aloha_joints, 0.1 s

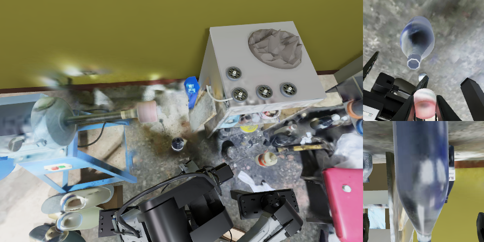R joints 119 180 88 -52 53 -29, 22 -3 127, 93 -3 -36, 5 100 3, 97. L joints -70 120 44 -14 5 -102, 79 -19 240, -8 -4 -100, 53 -85 -1, 20. Camera 121 80 1006, 31 -6 -95, -10 -99 3
[-1.224, 2.096, 0.768, -0.237, 0.089, -1.773, 0.20, 2.079, 3.138, 1.539, -0.902, 0.922, -0.511, 0.99]

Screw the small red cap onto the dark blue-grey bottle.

[-1.259, 2.106, 0.736, -0.207, 0.022, -1.880, 0.00, 2.047, 3.162, 1.561, -0.872, 0.916, -0.562, 1.00]
